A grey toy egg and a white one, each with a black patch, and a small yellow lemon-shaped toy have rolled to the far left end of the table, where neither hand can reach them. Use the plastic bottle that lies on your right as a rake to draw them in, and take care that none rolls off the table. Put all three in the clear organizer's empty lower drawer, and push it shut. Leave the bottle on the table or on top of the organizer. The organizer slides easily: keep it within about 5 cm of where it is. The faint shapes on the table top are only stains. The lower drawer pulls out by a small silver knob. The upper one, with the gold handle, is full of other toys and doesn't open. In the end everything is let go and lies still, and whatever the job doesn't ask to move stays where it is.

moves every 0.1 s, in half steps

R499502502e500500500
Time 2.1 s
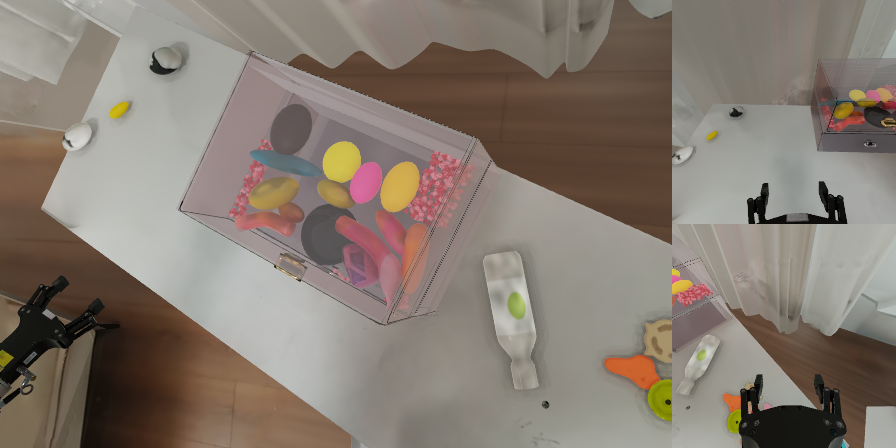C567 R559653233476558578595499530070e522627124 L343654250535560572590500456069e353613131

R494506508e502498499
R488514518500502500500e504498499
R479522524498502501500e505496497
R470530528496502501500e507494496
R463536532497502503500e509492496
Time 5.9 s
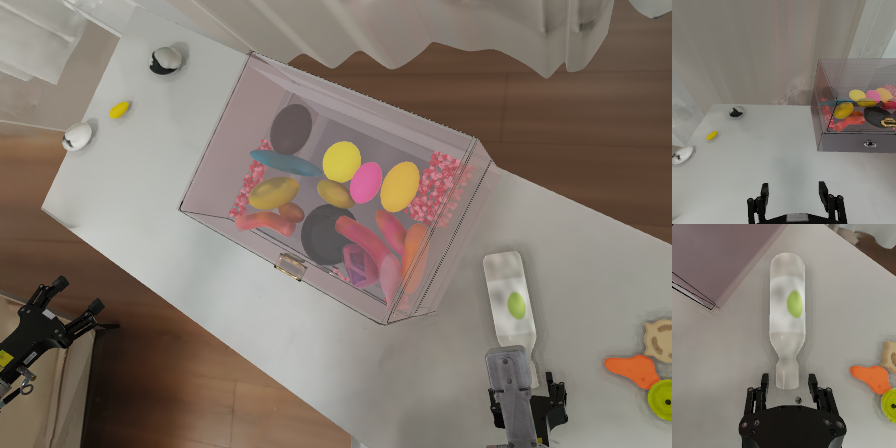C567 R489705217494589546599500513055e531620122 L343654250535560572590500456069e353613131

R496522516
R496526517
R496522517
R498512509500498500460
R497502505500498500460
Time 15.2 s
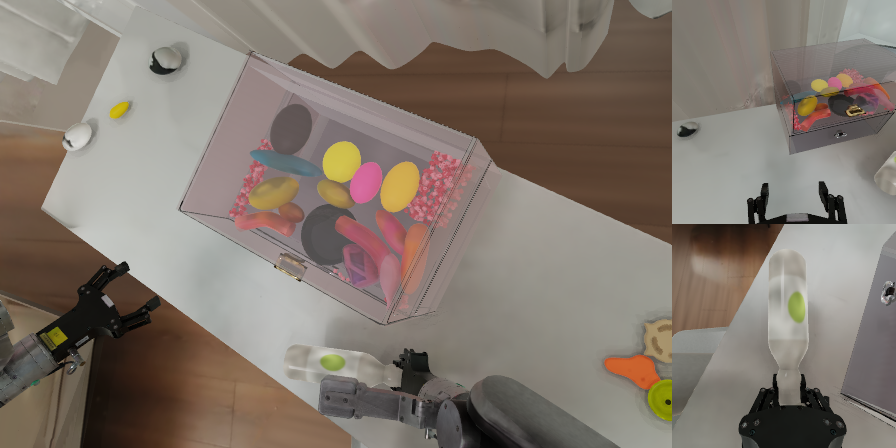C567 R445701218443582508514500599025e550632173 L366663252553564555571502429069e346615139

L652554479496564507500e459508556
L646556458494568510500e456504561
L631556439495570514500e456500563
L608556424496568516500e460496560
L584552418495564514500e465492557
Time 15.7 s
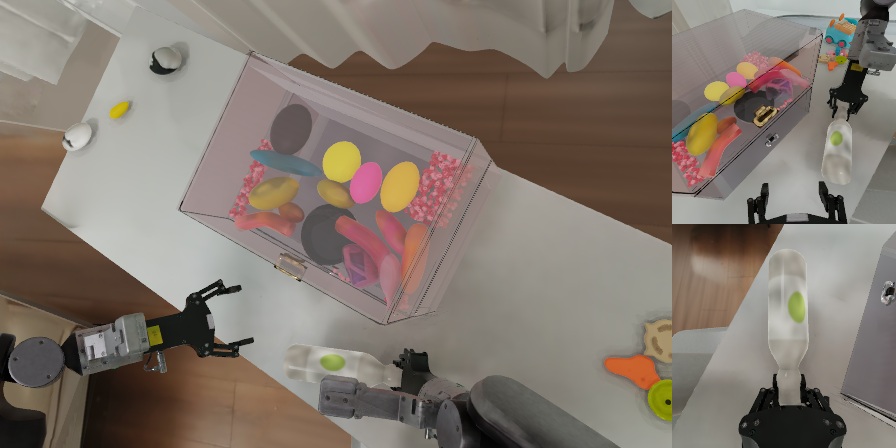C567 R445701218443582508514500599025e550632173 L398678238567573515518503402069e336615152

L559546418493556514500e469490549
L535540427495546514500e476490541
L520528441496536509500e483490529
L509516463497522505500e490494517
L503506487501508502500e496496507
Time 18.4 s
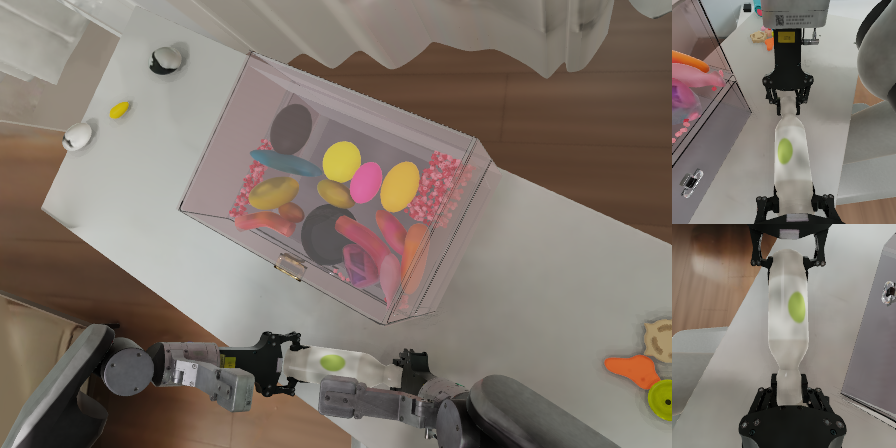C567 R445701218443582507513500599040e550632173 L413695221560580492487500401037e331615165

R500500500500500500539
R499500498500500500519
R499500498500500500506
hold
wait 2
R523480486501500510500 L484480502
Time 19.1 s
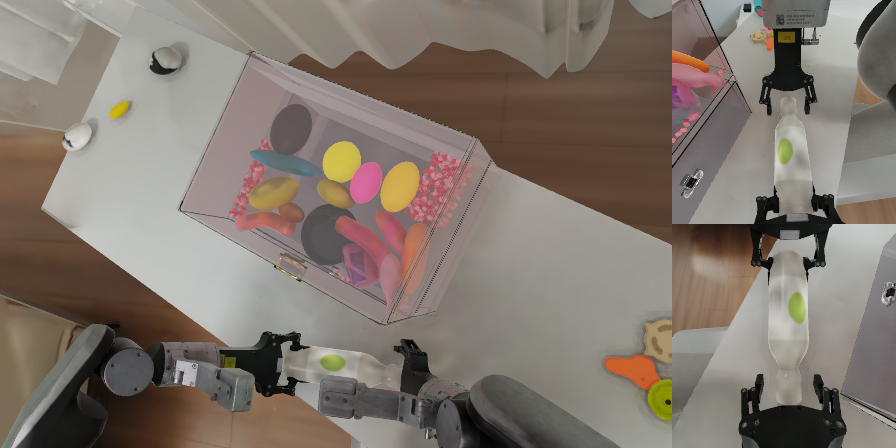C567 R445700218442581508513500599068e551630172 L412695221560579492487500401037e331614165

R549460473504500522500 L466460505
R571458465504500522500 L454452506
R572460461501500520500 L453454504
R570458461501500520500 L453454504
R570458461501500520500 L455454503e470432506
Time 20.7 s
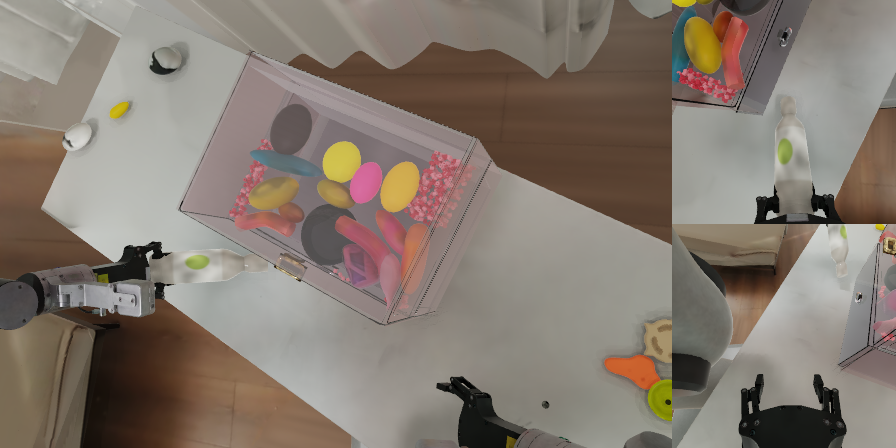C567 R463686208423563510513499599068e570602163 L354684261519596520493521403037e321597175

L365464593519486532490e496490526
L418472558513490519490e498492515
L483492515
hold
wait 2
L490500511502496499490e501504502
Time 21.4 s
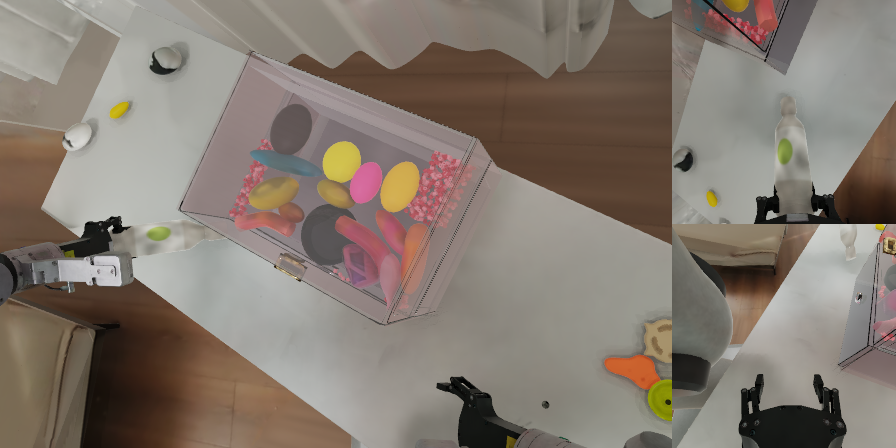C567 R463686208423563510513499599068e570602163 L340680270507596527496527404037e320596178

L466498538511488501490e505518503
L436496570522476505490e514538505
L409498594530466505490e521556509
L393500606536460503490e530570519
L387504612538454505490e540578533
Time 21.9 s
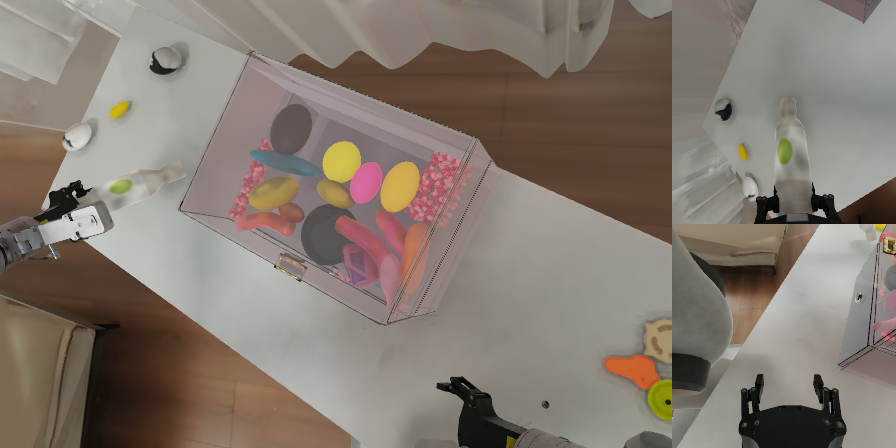C567 R463686208423563510513499599068e570602163 L318680291492587549518550415037e326608182

L394510610538454505490e550582551
L415516609536458505490e559578567
L441522608530462505490e568568586
L473520610526468506490e573554599
L505512614522476507490e577536604
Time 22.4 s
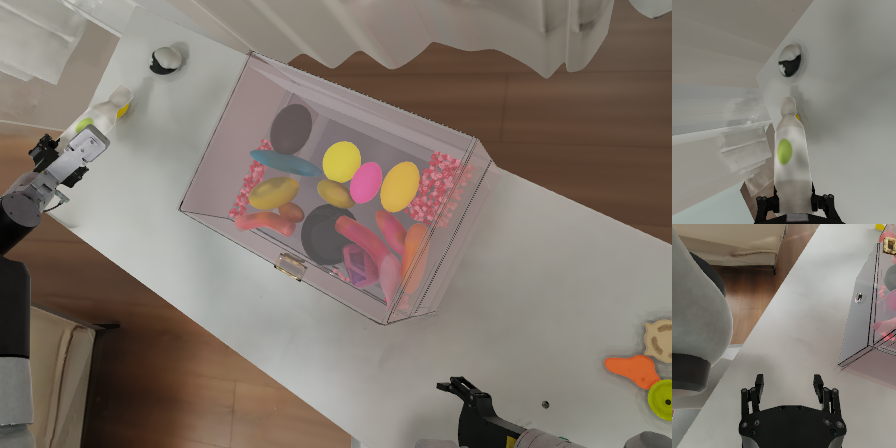C567 R463686208423563510513499599068e570602163 L300685318466569564537573442037e341624200

L531504610519484508490e576520600
L546492604515490509490e570506593
L552484590512496507490e559496578
L547480570510500506490e546492558
L529486542e528492536
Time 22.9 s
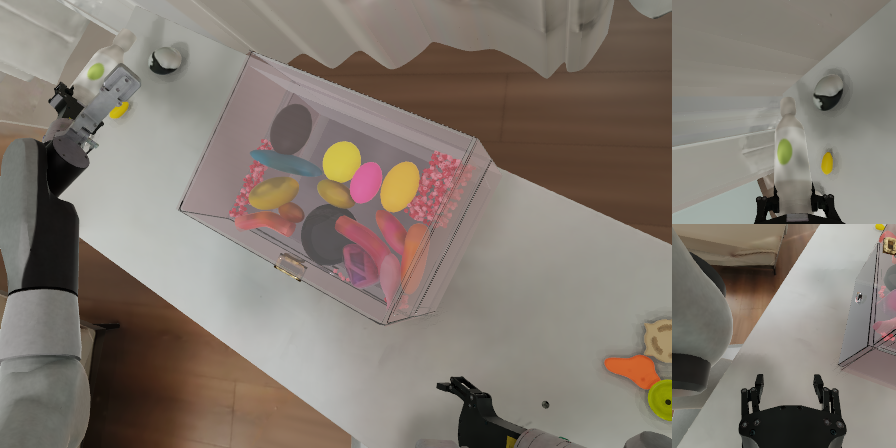C567 R463686208423563510513499599068e570602163 L309682339457559569535581453037e355626218

L513494517e513494517
L503498505
hold
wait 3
L500510500501498502490
L500522500
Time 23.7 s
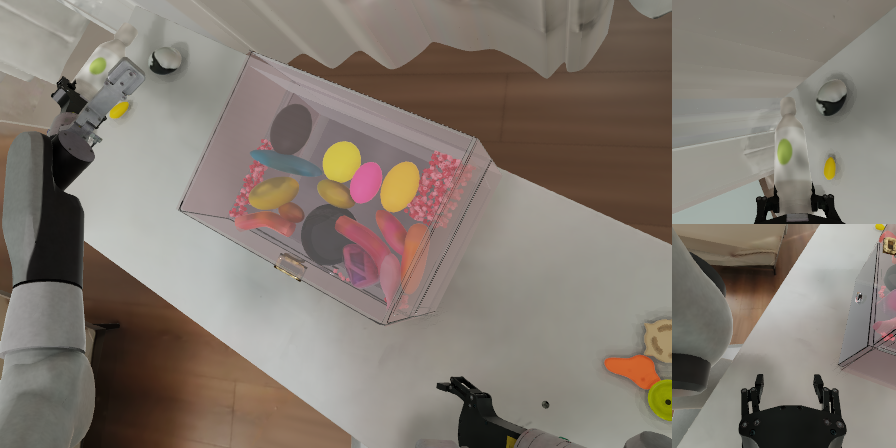C567 R463686208423563510513499599068e570602163 L310683340456558569534582454037e357625221

L504532501
L505530503498500501490
L504530501
L504528501498500501490
L504530501
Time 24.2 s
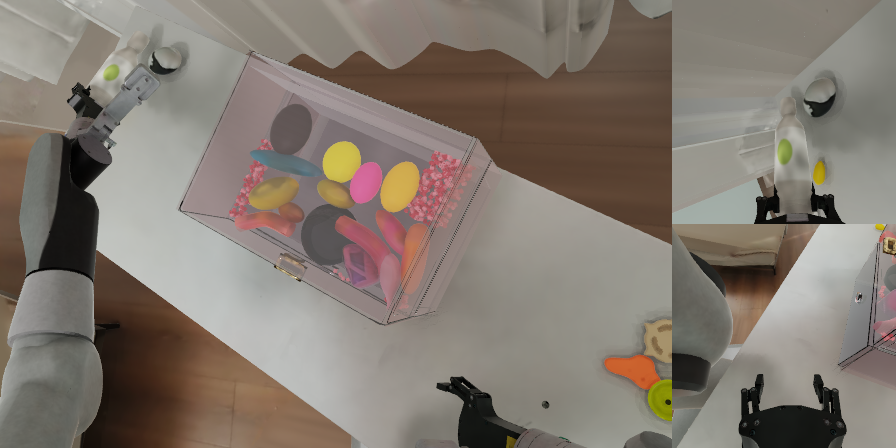C567 R463686208423563510513499599068e570602163 L310691340455558568534581453037e360624224

L509528502
L508524500
L517514502498508501490
L528504503498518501490
L529502501500522500490
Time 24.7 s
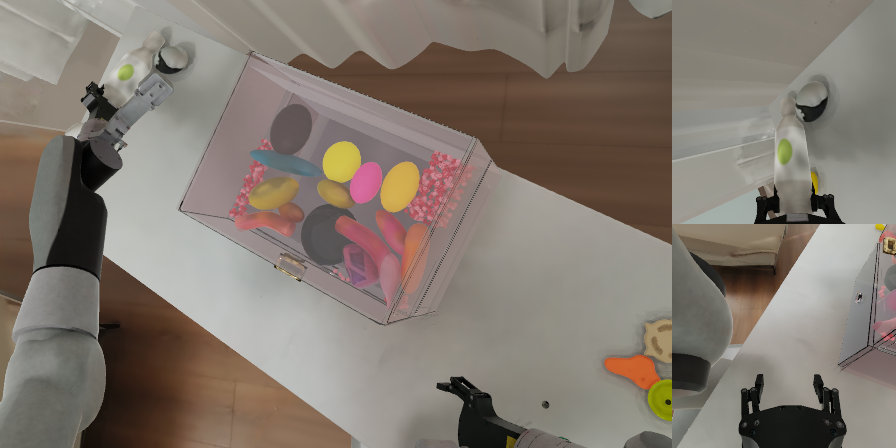C567 R463686208423563510513499599068e570602163 L314694341459558570531581451037e362624226

L515504496500514500490
L515506500498518501490
L523504509498528501490
L520502505498532501490
L517502504498534501490
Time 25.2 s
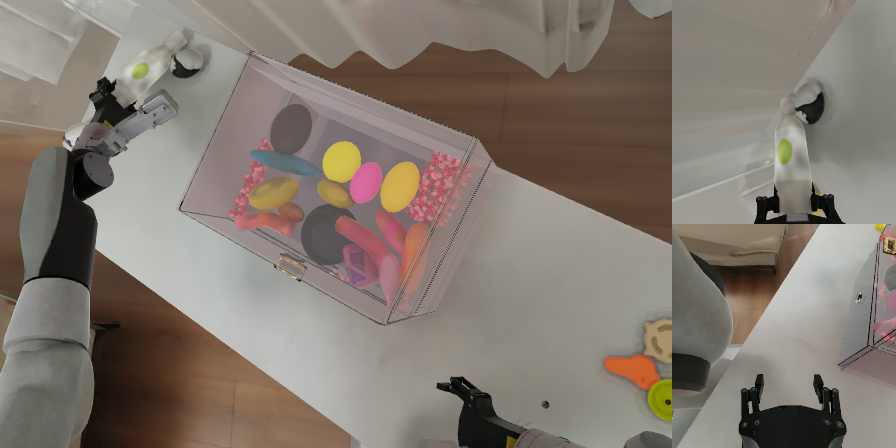C567 R463686208423563510513499599068e570602163 L320694343476558578520581445037e358624223

L517502502499534502490
L519500503501532502490
L520498499500528500490
L521498494498526501490
L523500492501524502490
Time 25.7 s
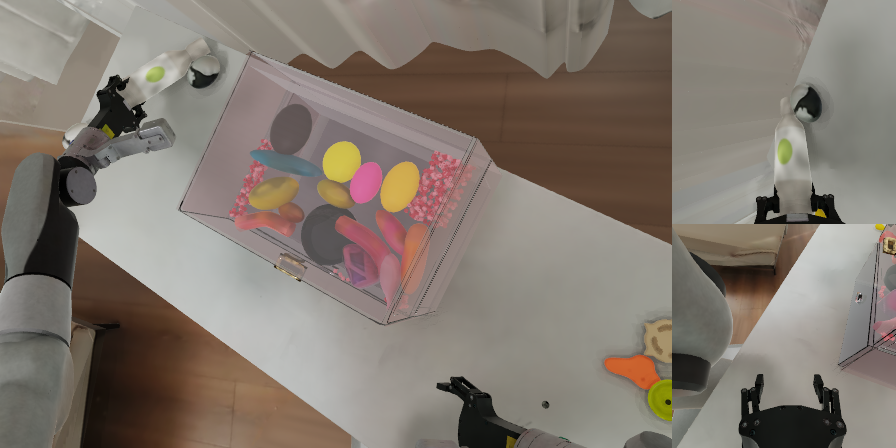C567 R463686208423563510513499599068e570602163 L328694343500558581502581442037e354620224

L522500490501524502490
L523502486498522501490
L521500484498520501490
L513500488500512500490
L510502483
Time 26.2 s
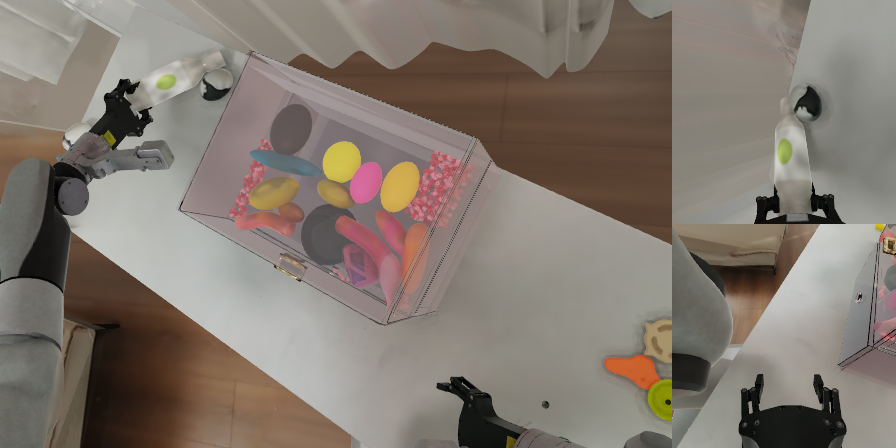C567 R463686208423563510513499599068e570602163 L333694340513558580493581442037e352620223

L515502479500502500490
L515506471
L509504479
L509504479498502501490
L513502478500504500490
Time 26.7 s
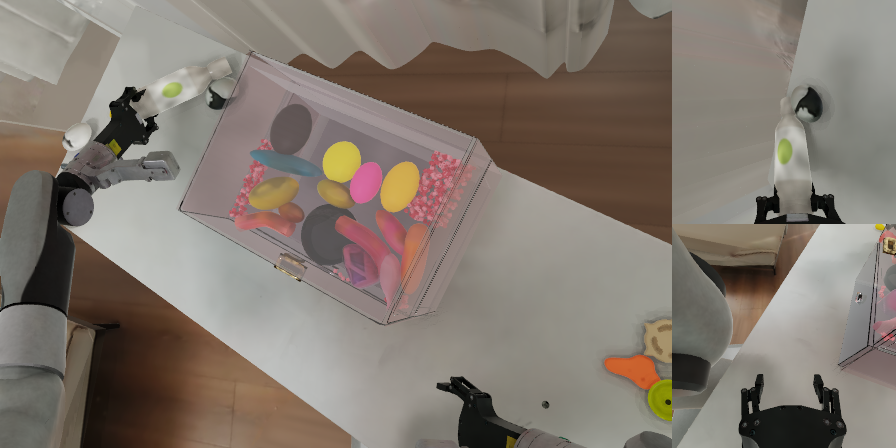C567 R463686208423563510513499599068e570602163 L336694336514558580492581442037e349624214

L516504473
L510506481
L511504480
L513502478498502501490
L515504471
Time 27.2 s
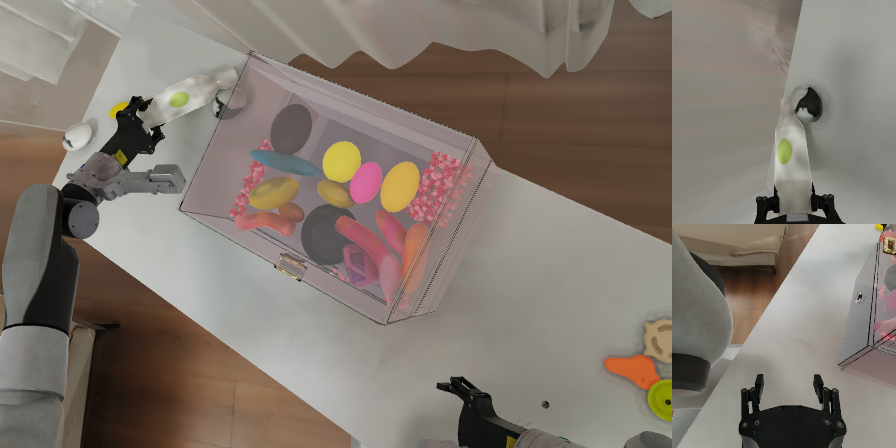C567 R463686208423563510513499599068e570602163 L340694331515558580491581442037e346626207

L509504479
L510504481500504500490
L513502478
L516502473
L511504480
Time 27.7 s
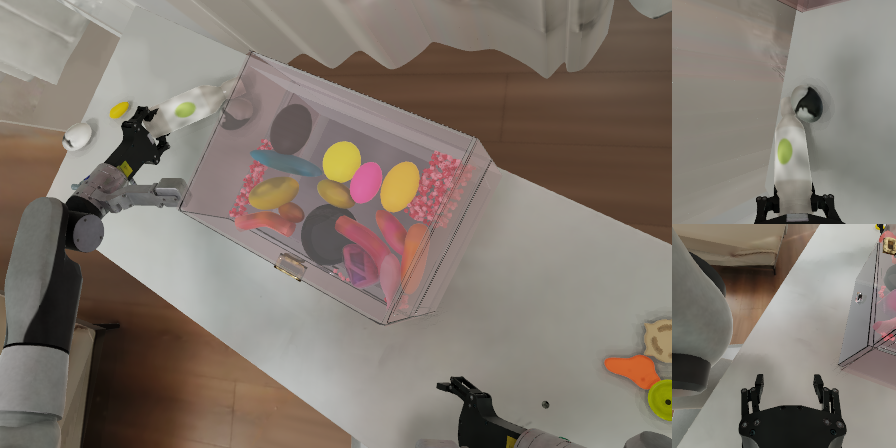C567 R463686208423563510513499599068e570602163 L343694326517558580490581443037e344628201

L509504479498502501490
L511500479
L514504474498504501490
L511504480
L501488496
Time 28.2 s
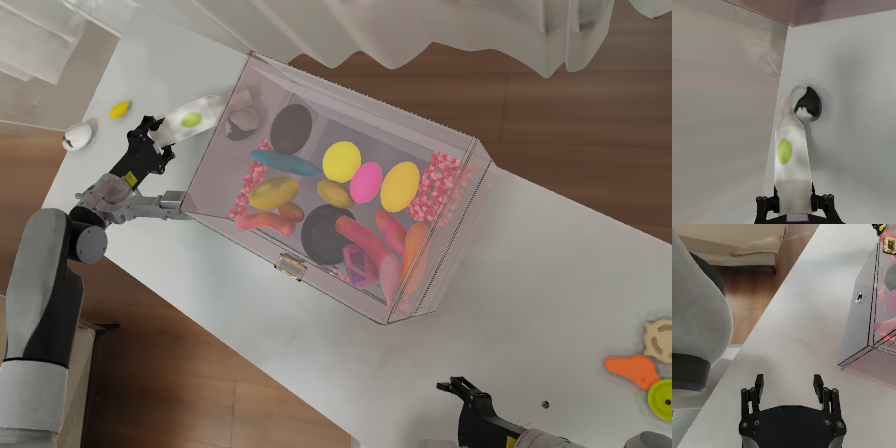C567 R463686208423563510513499599068e570602163 L346694321518559579489581442036e343628196

L494472510
L494450510
L497434505
L498458499
L499488496
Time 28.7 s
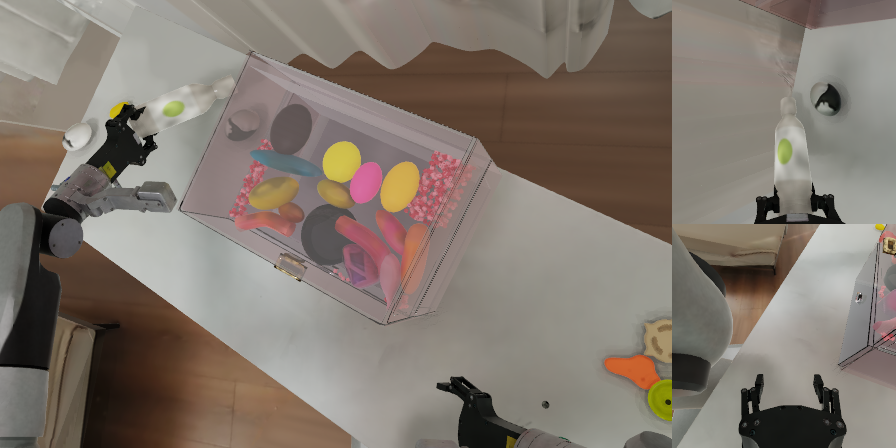C567 R463686208423563510513499599068e570602163 L345684323518558579489581443036e340625195

L501504496
hold
hold
L460502504499490502490e497496503
L358502510501464510490e490488511
L239492504501434520490e485478521
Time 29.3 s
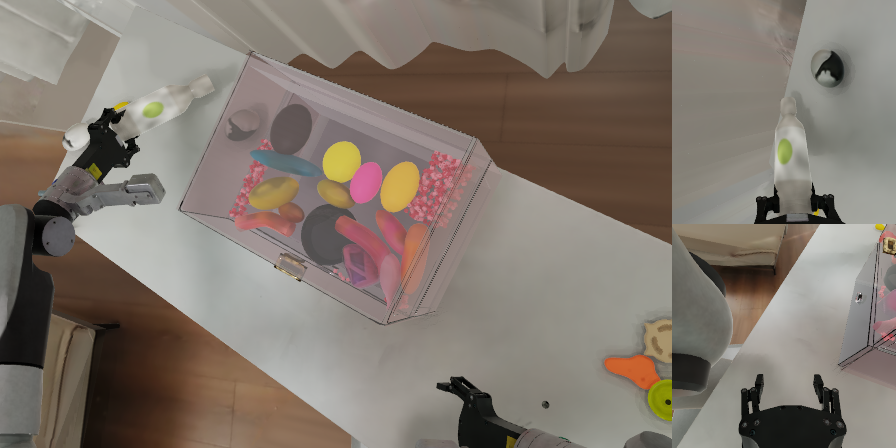C567 R463686208423563510513499599068e570602163 L326685324501559581495580441036e339624196

L164476472503416526490e480468526
L291476474502448516490e486478518
L305470447502450516490e488480516
L279466421501440520490e488478518
L314466420500450516490e487478514
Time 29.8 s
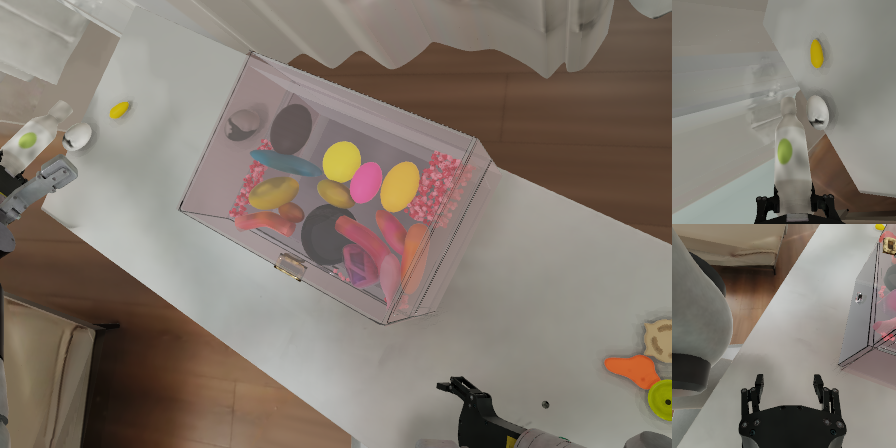C567 R463686208423563510513499599068e570602163 L265678310448554567513582444036e335618200

L429482467502480506490e495490505
L486494495
hold
hold
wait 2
L500510492507488488490e504504501
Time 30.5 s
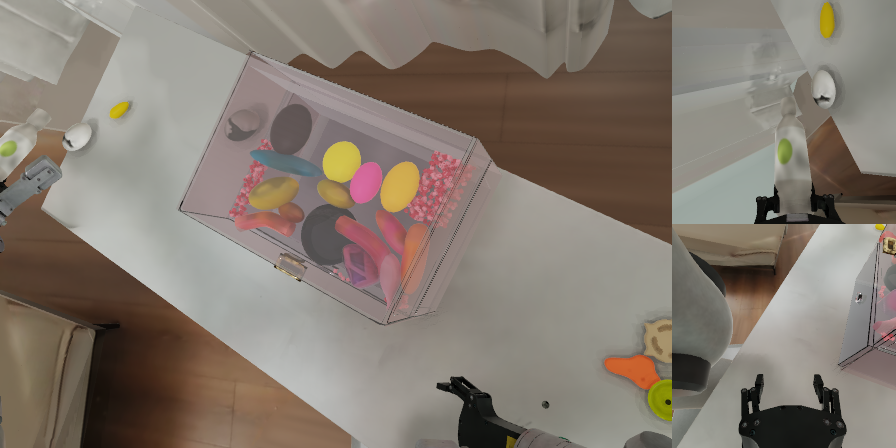C567 R463686208423563510513499599068e570602163 L259677307444553564517583447036e335617201

L500528477518466464490e510514499
L505536472518464458490e512516499
L507522486510482477490e508510498
L503506495502496493490
hold
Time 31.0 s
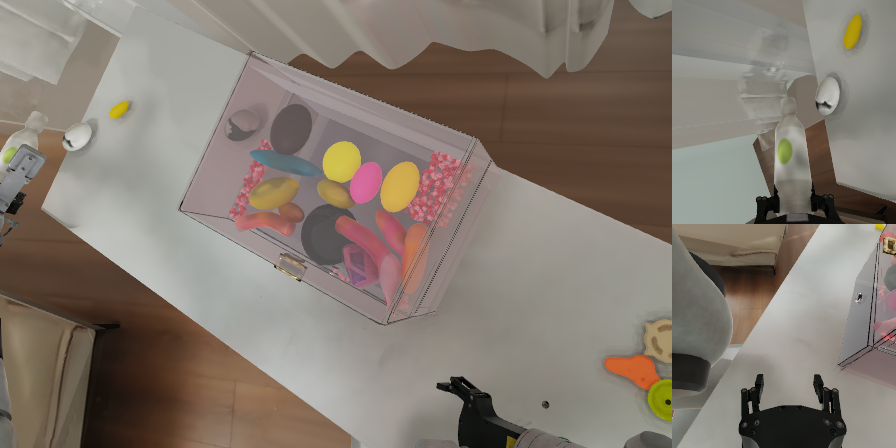C567 R463686208423563510513499599068e570602163 L260681304444558559542581460036e336619201

hold
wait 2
L496488507493512514490e494492500
L491468523483532539490e482478501
L494466526480536542490e480474501
L497482513489520521490e488484501
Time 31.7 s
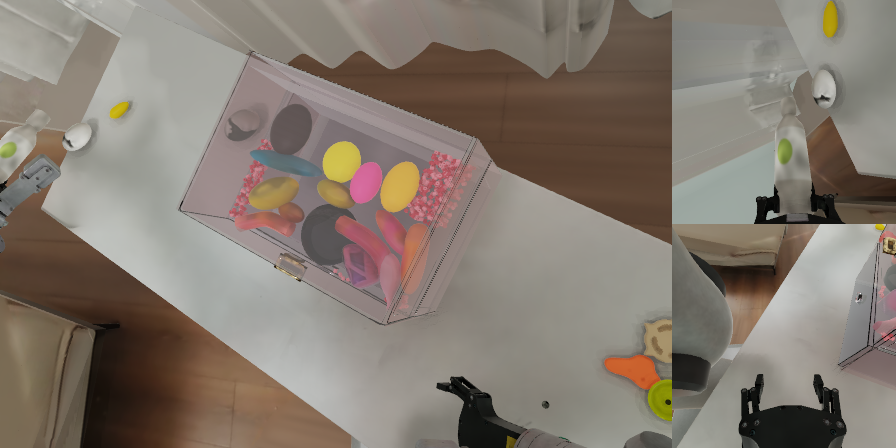C567 R463686208423563510513499599068e570602163 L259677307444553564517583446036e334616201

L499494504497506505490
hold
hold
hold
L500512500
L500524500
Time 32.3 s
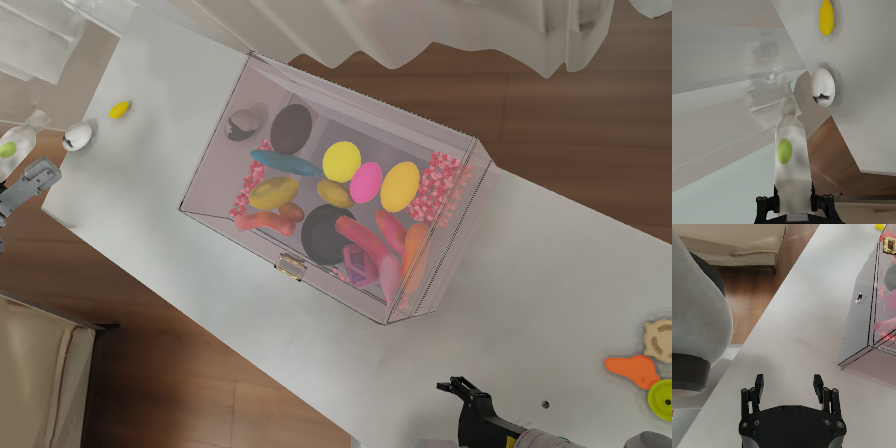C567 R463686208423563510513499599068e570602163 L258678307444553564515582445036e334616202

L502532501
L502532501
L502530501
L503530503
L503518503
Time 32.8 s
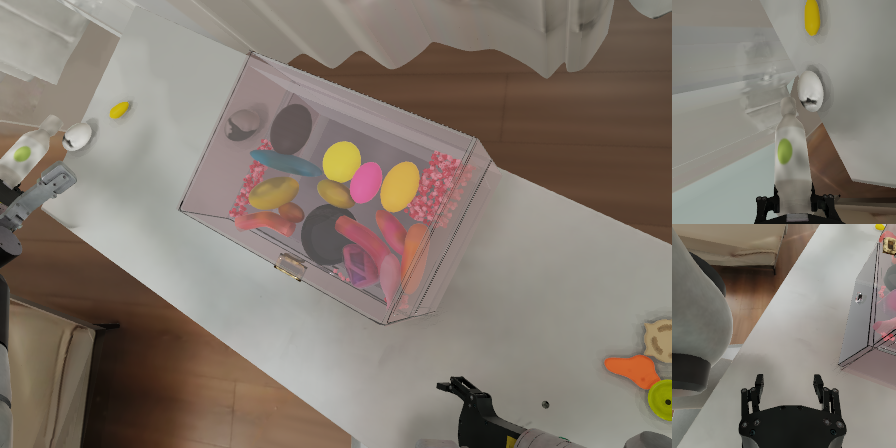C567 R463686208423563510513499599068e570602163 L259685307444553564515582445036e337617207

L505518503
L504524501
L508528500
L517520504503508495490
L527514508505516488490
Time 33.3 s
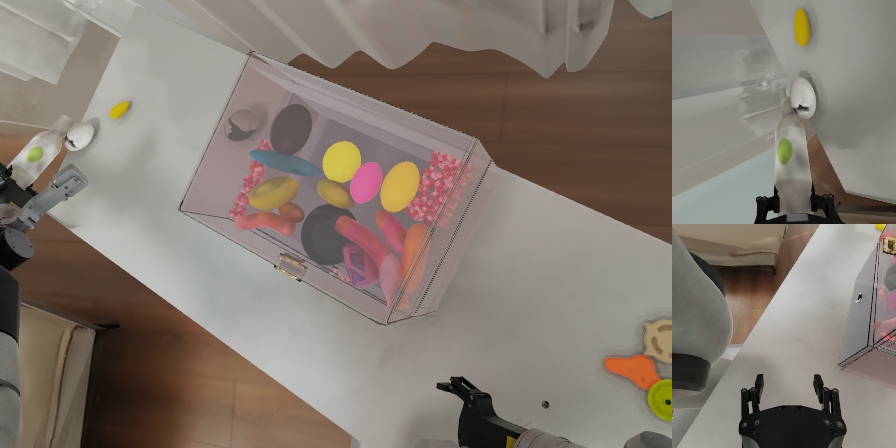C567 R463686208423563510513499599068e570602163 L262690308449553567515583446036e339618210

L521510501505514488490
L515510496505512486490
L521514494504514483490
L521512493504510483490
L521510493504508483490
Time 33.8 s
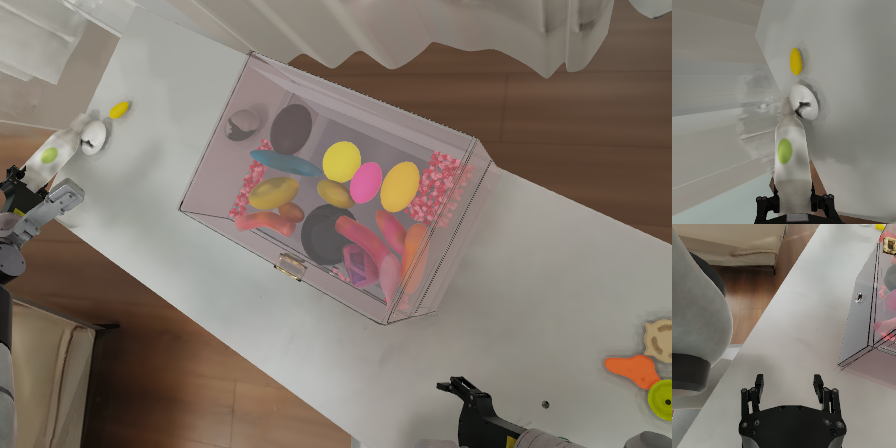C567 R463686208423563510513499599068e570602163 L267693308463556574520582447036e338617208

L516510492501506487490
L514506492500508494490
L524504496501516496490
L528502495499520498490
L525502493500520500490
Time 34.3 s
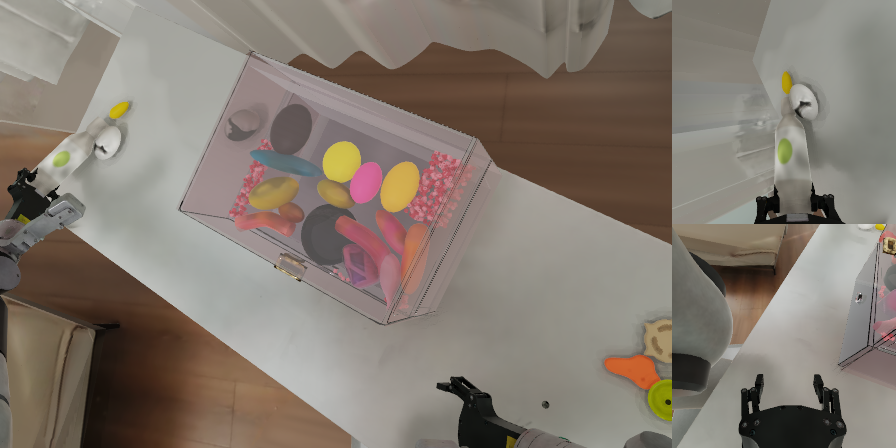C567 R463686208423563510513499599068e570602163 L274694306478558578518581445036e337617206

L524500490500516500490
L523502484498508501490
L523502484
L526504481500504500490
L526504481
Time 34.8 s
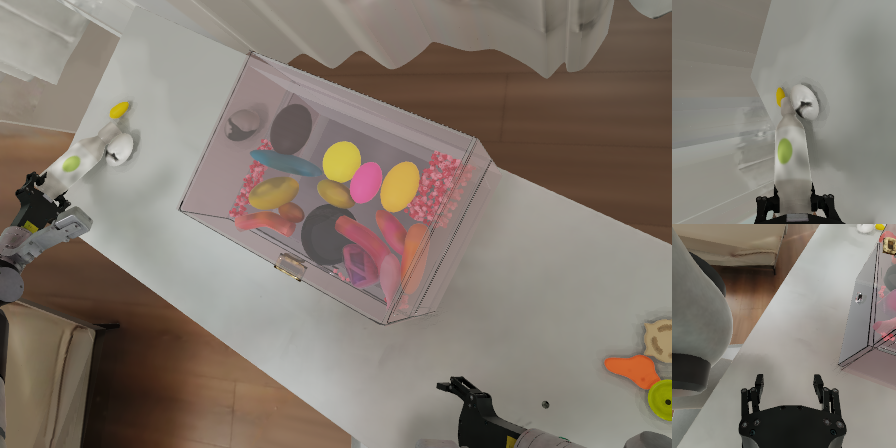C567 R463686208423563510513499599068e570602163 L280694304483558580515582444036e334618197

L524504479498504501490
L515504486
L515502486
L521500486
L526502481500504500490
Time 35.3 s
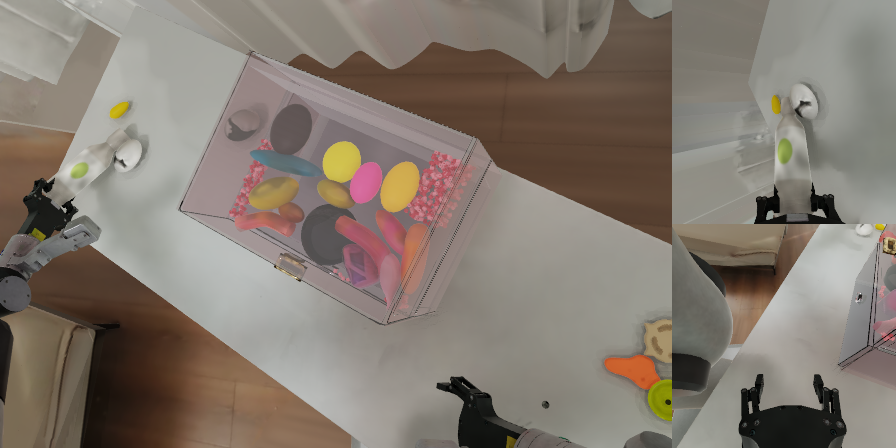C567 R463686208423563510513499599068e570602163 L285694300484558580514581443036e332618189

L515502486
L513502486
L519498487
L525500483500502500490
L515500488
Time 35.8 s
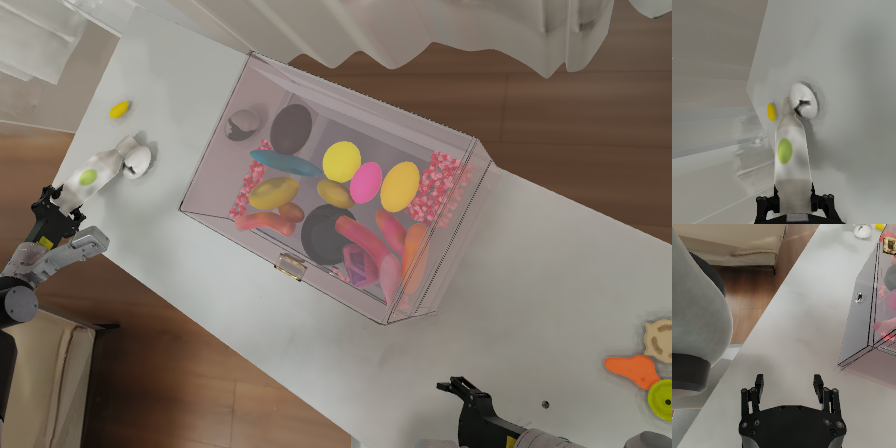C567 R463686208423563510513499599068e570602163 L290695297486558580513581443036e331617183

L515500488500502500490
L519498487
L524500481500504500490
L515500488
L513500488
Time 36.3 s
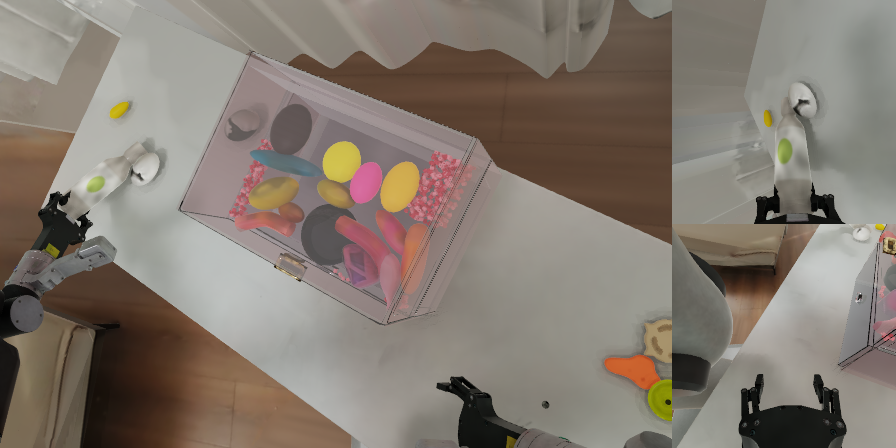C567 R463686208423563510513499599068e570602163 L294695293488559580512581443036e330616178

L519498487
L524500481500504500490
L515502488
L513500488
L521498486
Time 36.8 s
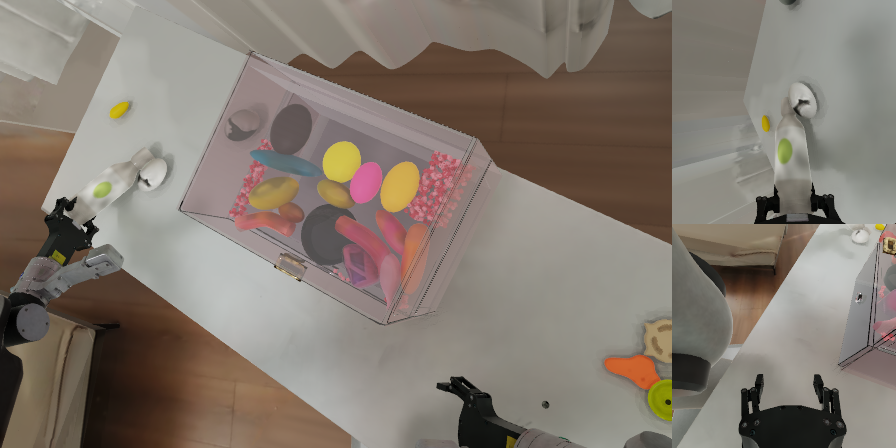C567 R463686208423563510513499599068e570602163 L299695290489559580511581442036e329614174

L524500481500502500490
L515500488
L513500488501502502490
L519498487502502501490
L524500481500504500490
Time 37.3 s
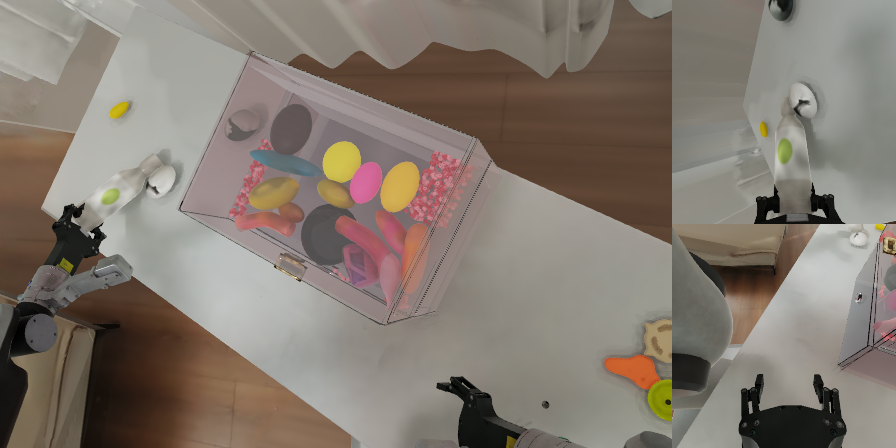C567 R463686208423563510513499599068e570602163 L303695287490558581509581443036e329613170

L515500486
L513500488
L517498485502502499490
L523500484
L515502486
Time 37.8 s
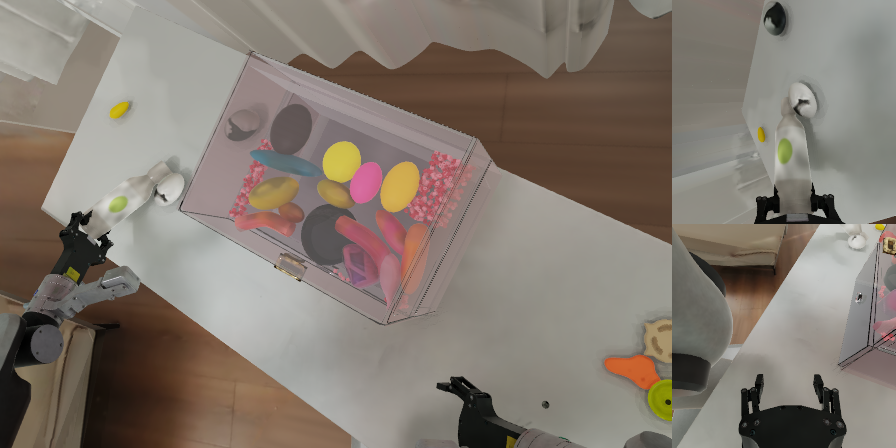C567 R463686208423563510513499599068e570602163 L308695283492558581509581442036e328611167

L502486499
L490472509
L492448508
L499436502
L500460500
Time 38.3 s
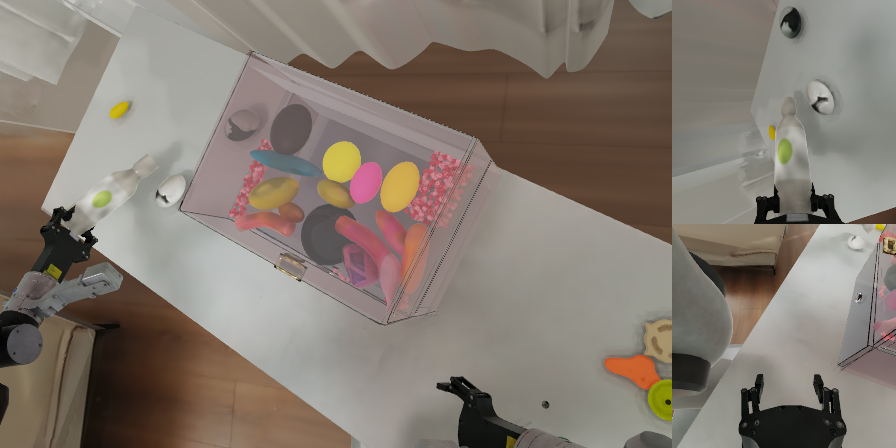C567 R463686208423563510513499599068e570602163 L308686284492558581509582443036e326606165

L499490498
L501502496
hold
hold
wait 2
L492500502e501502502
